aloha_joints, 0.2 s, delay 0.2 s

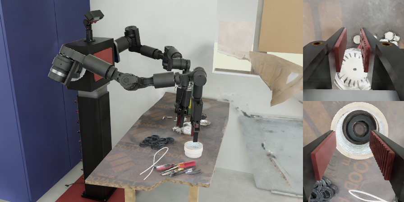R joints -20 74 89 -32 30 100 -9, 634 -189 100, -4 11 -99, 40 -91 -11, 45. L joints -1 91 -15 -37 -93 82 68, 505 6 71, -7 -10 -99, -79 61 -1, 18. Camera 939 -1676 849, -32 88 -34, 94 34 0
[-0.025, 1.585, -0.255, -0.640, -1.631, 1.435, 1.184, 0.21, -0.357, 1.294, 1.548, -0.558, 0.524, 1.741, -0.159, 0.53]

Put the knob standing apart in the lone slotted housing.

[0.020, 1.582, -0.251, -0.665, -1.607, 1.400, 1.176, 0.24, -0.357, 1.294, 1.548, -0.558, 0.524, 1.741, -0.159, 0.54]
